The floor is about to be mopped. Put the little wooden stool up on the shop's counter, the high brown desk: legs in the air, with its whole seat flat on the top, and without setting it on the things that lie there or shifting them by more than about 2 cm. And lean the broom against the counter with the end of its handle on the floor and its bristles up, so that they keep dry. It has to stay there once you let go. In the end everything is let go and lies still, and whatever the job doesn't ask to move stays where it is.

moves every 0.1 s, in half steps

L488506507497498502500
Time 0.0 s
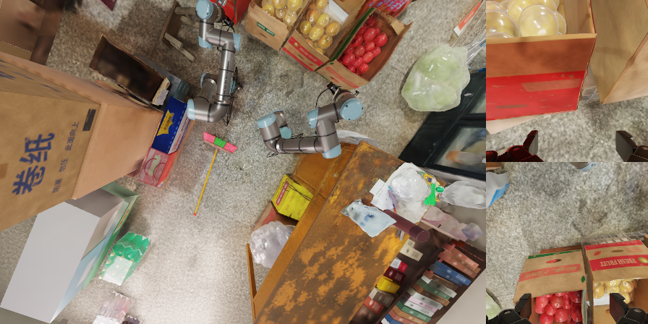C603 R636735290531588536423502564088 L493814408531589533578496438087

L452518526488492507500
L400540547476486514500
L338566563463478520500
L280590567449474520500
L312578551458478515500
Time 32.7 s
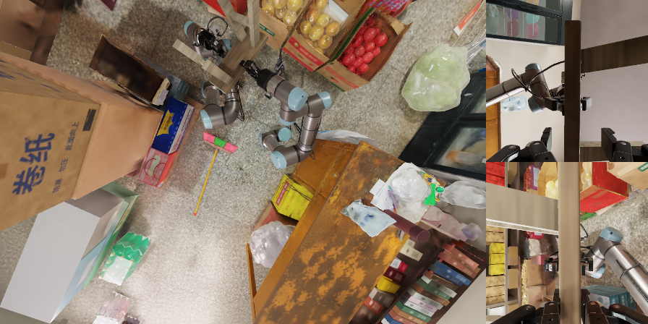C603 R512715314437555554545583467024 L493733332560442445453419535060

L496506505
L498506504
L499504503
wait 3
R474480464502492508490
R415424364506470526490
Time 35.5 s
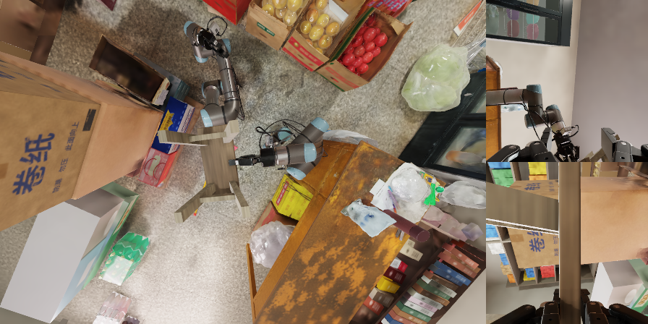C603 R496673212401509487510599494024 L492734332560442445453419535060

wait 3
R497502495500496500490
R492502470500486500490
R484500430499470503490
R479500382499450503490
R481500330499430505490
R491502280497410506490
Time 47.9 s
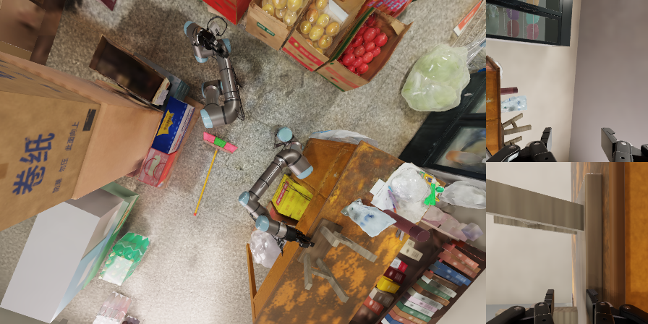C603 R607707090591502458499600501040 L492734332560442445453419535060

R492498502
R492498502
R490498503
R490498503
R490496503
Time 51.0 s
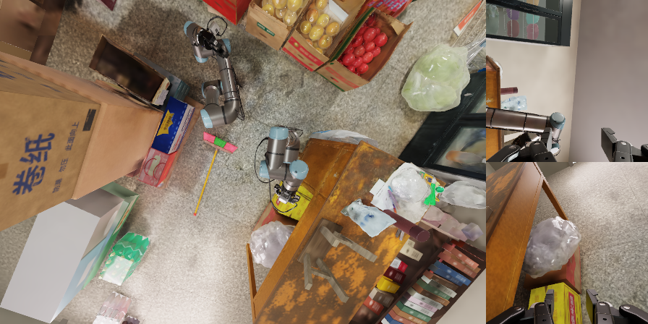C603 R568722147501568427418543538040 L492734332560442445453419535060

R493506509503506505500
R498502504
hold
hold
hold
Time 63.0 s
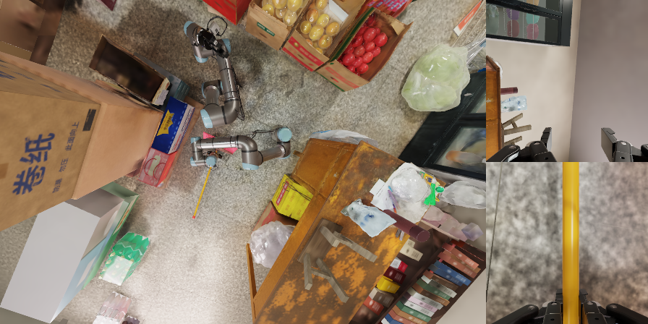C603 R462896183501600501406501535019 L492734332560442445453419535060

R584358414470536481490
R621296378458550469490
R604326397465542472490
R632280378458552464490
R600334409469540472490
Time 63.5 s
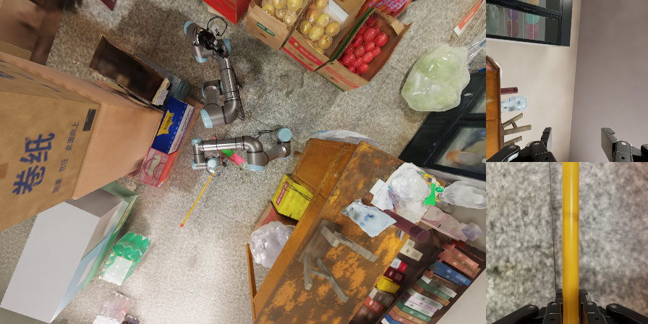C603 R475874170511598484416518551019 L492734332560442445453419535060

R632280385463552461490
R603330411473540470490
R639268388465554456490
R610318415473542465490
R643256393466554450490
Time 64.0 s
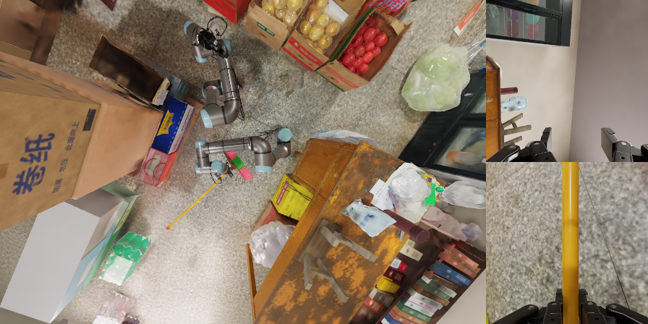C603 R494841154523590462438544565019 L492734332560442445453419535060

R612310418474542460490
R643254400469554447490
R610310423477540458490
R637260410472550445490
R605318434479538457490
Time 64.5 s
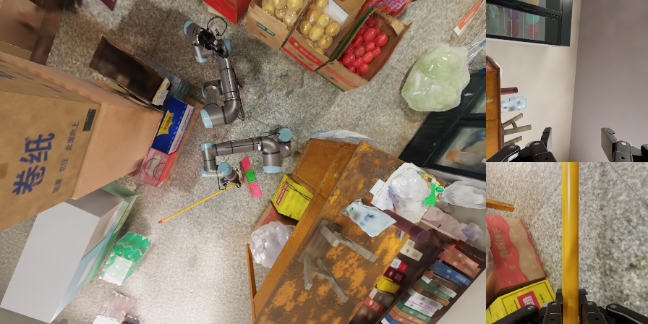C603 R513808140531576443468565569019 L492734332560442445453419535060

R625278424476546447490
R635258423474548441490
R610304438480538449490
R610300442480538447490
R596324450483534452490
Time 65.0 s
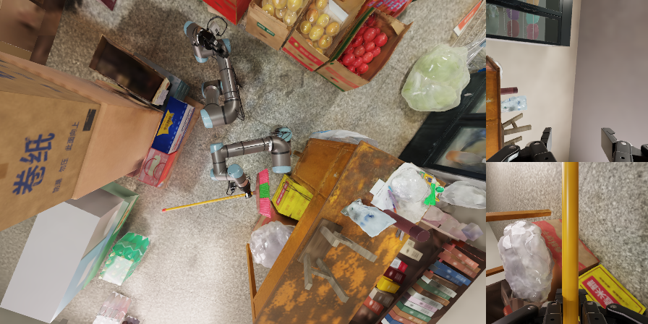C603 R531777130535560428501577564019 L492734332560442445453419535060

R577358462486528460490
R554400473490520471490
R532438483494512482490
R516468491497506490490
R508486493499502494490
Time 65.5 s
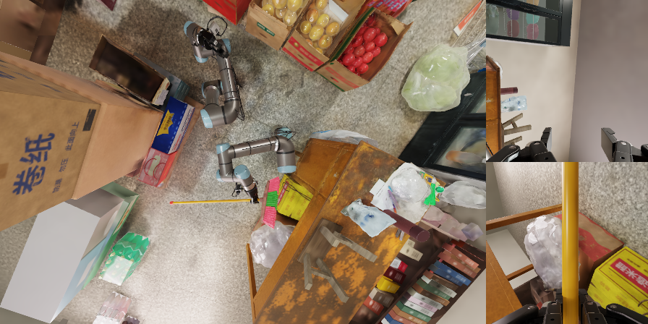C603 R539762127535551422518578559019 L492734332560442445453419535060

R502494496
R501496497
hold
hold
hold
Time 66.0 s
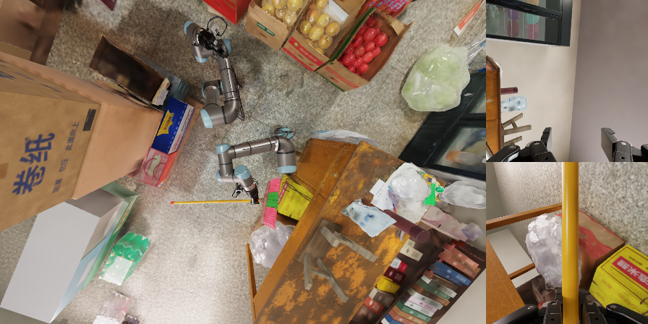C603 R539761126536550421520578559019 L492734332560442445453419535060

hold
R498504501
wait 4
R514496496501498495490
R552482481507496477490
R604462464517490450490
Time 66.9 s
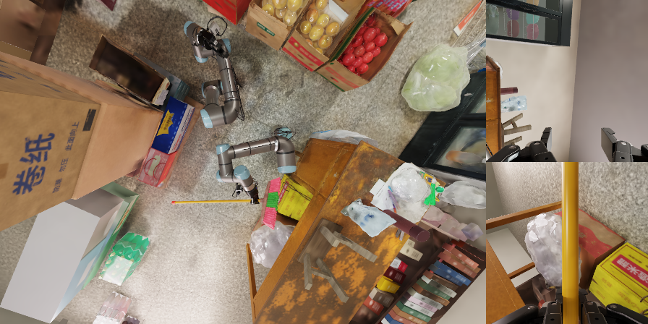C603 R539762126537550422520578559019 L492734332560442445453419535060

R664438448529484423490
R711414441544478397490
R740396442558472382490
R692414456549476406490
R690410465556474407490
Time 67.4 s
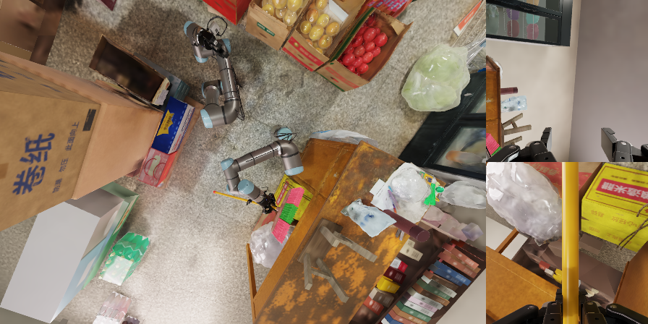C603 R569750117568539437545546577019 L492734332560442445453419535060

R677412473560474413490
R663416478562474420490
R633428485555478435490
R592450490539484456490
R555468495524490474490
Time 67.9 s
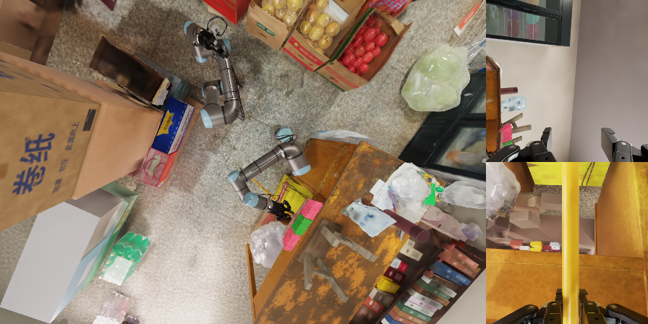C603 R590739114586525455545506589019 L492734332560442445453419535060

R531482498512494486490
R516490500506496494490
R509494499
R505496501
R503496501
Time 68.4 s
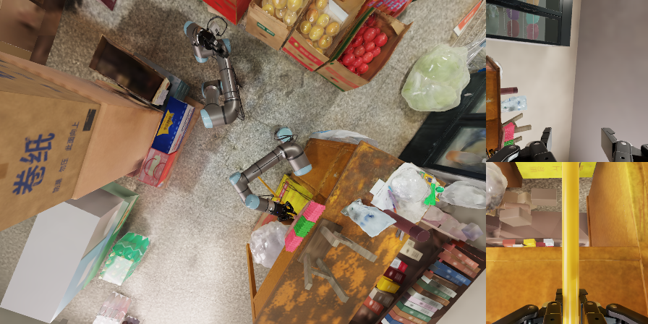C603 R593738114588523458543500590019 L492734332560442445453419535060

hold
hold
hold
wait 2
R502508496
R507514496499502498490
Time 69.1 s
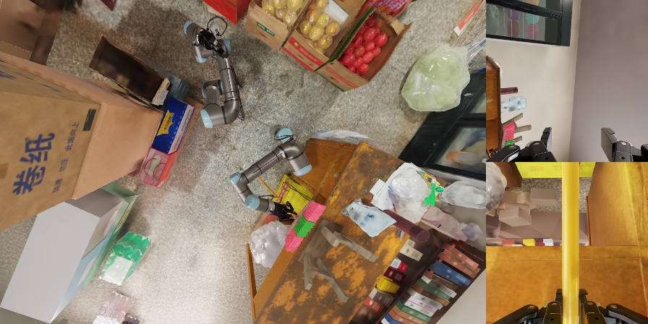C603 R593737114588523458543500590019 L492734332560442445453419535060

R510516494
R513518495
R516516495
R516516495
R516514495
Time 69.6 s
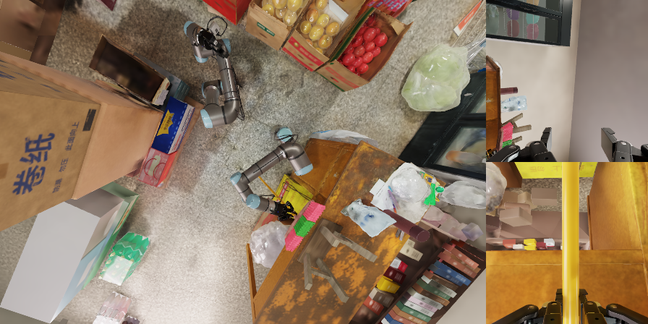C603 R595740113588522458544500590019 L492734332560442445453419535060

R514514496
R514512496
R511512496499500498490
R511510496
R510510497
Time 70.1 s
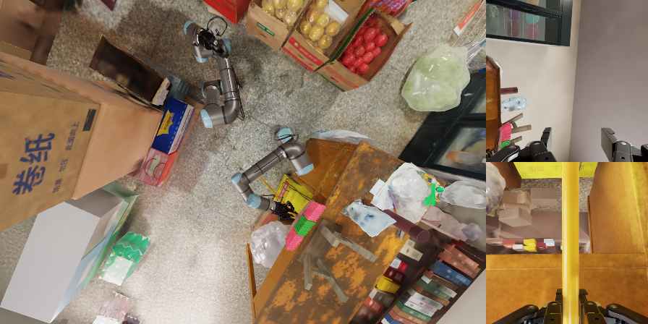C603 R596742112588521457544500590019 L492734332560442445453419535060

R511508498
R509506499
R509506499
R509506499
R509506499
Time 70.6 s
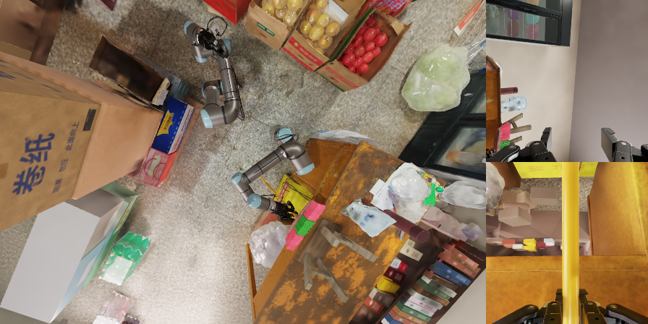C603 R597743112588521457544500590019 L492734332560442445453419535060

R508506498
R508506498
R508506498
R509506499
R509506499
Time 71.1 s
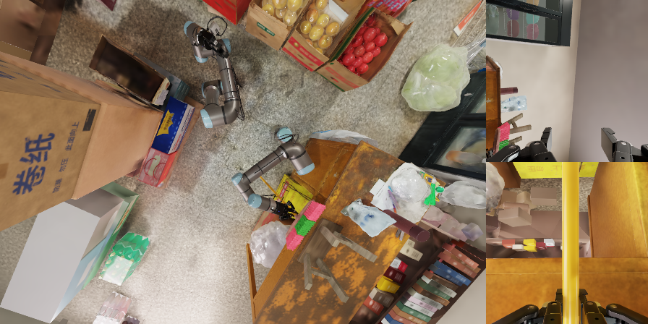C603 R597744111588521457544500590019 L492734332560442445453419535060

R509506499
R509504499
R506504499
R504502500
R504500500
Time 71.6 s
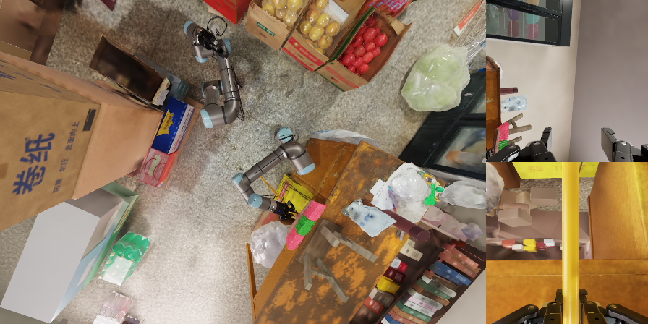C603 R598745111588521457544500590019 L492734332560442445453419535060

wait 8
R500502500
R500504500
R502506499
R502506499
R503508498
R503506498
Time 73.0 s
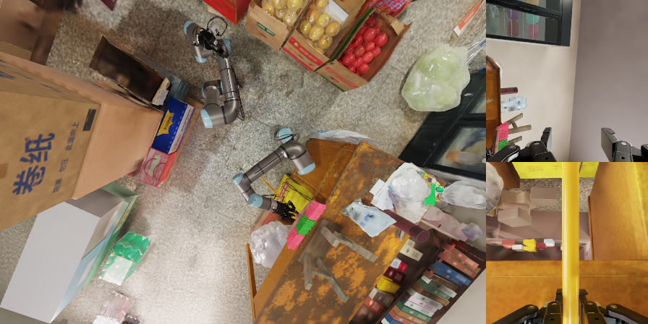C603 R599745111588521457544500590019 L492734332560442445453419535060

R503506498
R502506499
R500506500
R500504500
R498504501
R498504501
R498504501
R498504501
R498504501
R498504501
R500504500
R500504500
R500504500
R498504501500500500540
R498504501500500500540
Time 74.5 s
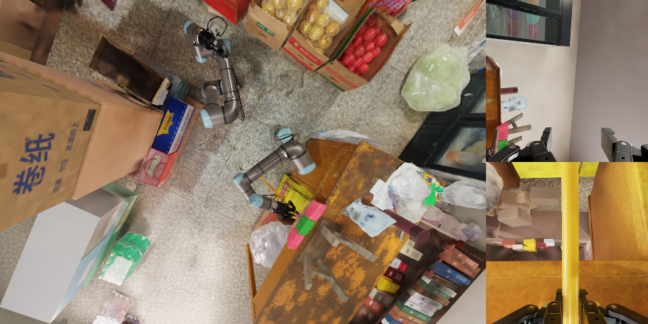C603 R599745111588521457544500590019 L492734332560442445453419535060

R498504501500500500540
R498504501500500500540
R498502501500500500537
R500502500500500500522
R500502500500500500507
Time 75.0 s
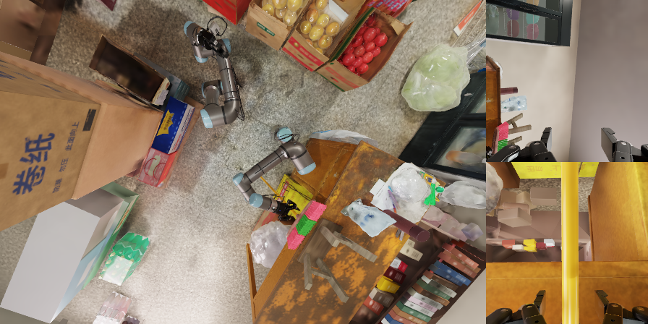C603 R599746111588521457544500590059 L492734332560442445453419535060

hold
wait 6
R492506502
R485512506
R477514511
R470514513
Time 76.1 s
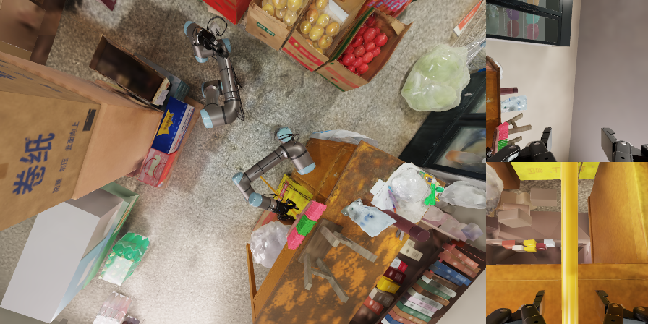C603 R599747111588521457544500590060 L492734332560442445453419535060

R474510511
R474506511
R473504509
R473502509
R473502509
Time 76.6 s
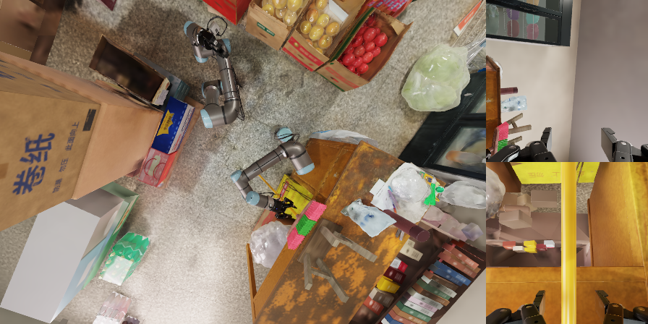C603 R595748113588521457544500590060 L492734332560442445453419535060

R475500508
R477500509
R479498508
R481498507
R481498507
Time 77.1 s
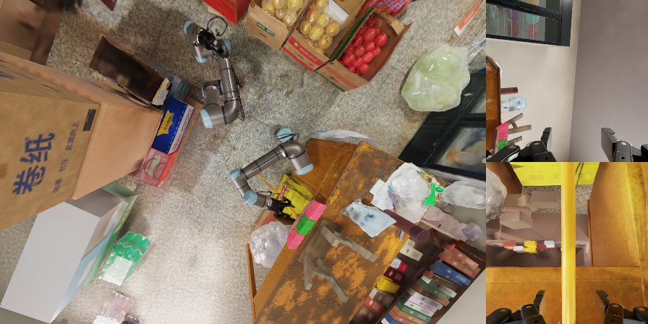C603 R592748115588521457544500590060 L492734332560442445453419535060

R482498506
R484498505
R484498505
R486498504
R488498503
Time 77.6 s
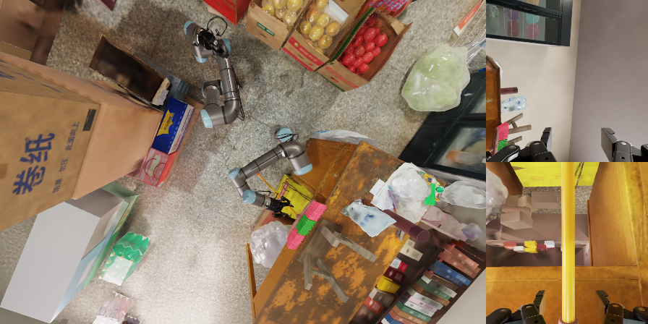C603 R590747116588521457544500590060 L492734332560442445453419535060

R488498503
R489500502
R489500502
R489500502
R489498502
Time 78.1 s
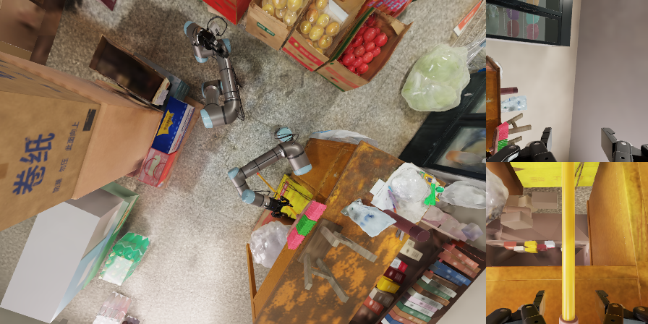C603 R589747116588521457544500590060 L492734332560442445453419535060

R489498502
R489498502
R489498502
R489498502
R489498502
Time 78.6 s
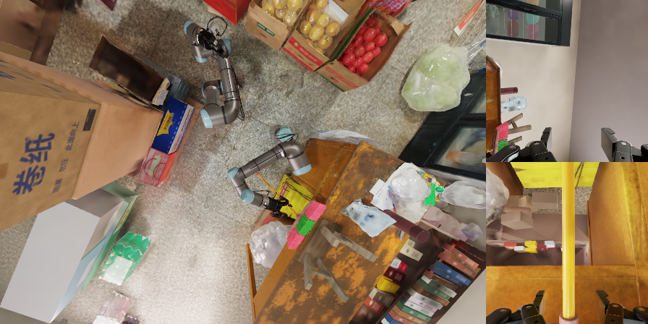C603 R587747117588521457544500590060 L492734332560442445453419535060

R492500502
R494500501
R494500501
R496500500
R496500500
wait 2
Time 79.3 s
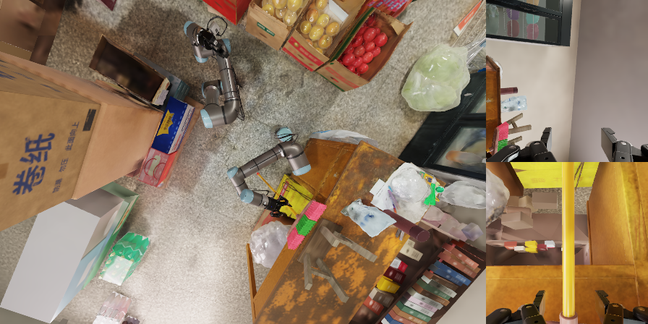C603 R587747117588521457544500590060 L492734332560442445453419535060

hold
hold
hold
hold
hold
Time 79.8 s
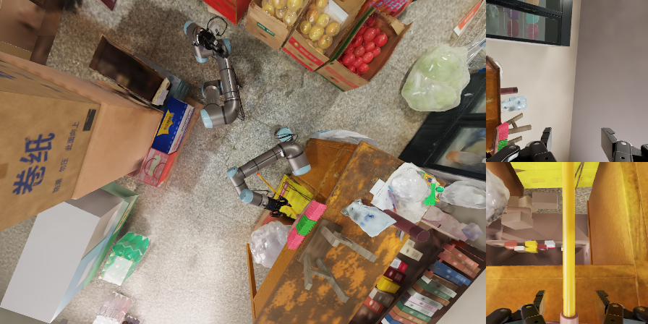C603 R586747117588521457544500590060 L492734332560442445453419535060

hold
hold
hold
hold
hold
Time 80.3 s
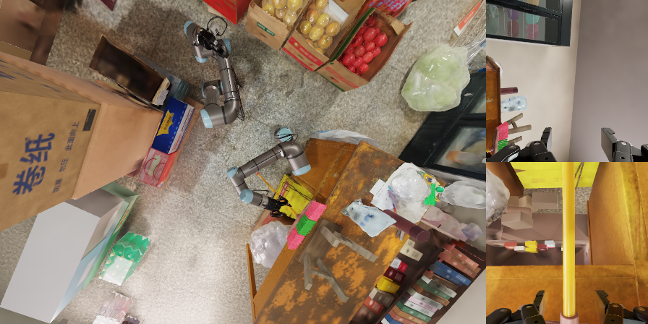C603 R586747117588521457544500590060 L492734332560442445453419535060

hold
hold
hold
hold
hold
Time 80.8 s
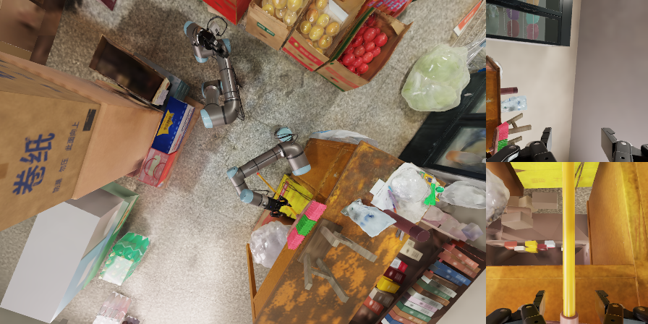C603 R586747117588521457544500590060 L492734332560442445453419535060

done
